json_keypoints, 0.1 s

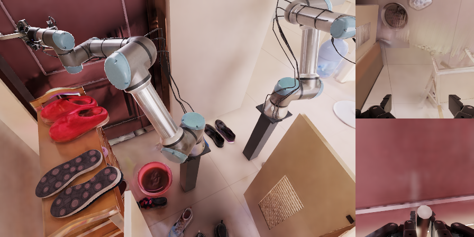R -639 -920 1061, -75 -65 -11, 15 0 -99, 21. L 381 358 989, 48 -1 -88, -1 100 -1, 88. Camera 516 -635 1522, -58 28 -76, 43 90 0
{"right": {"points": [-548.4, -842.0, 1074.3, -641.6, -920.0, 1081.5, -635.5, -920.0, 1040.6]}, "left": {"points": [323.0, 359.2, 1094.1, 380.5, 412.2, 988.3, 381.1, 304.7, 989.5]}}

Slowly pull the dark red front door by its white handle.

{"right": {"points": [-548.5, -841.8, 1074.3, -640.4, -920.0, 1073.1, -636.8, -920.0, 1049.0]}}
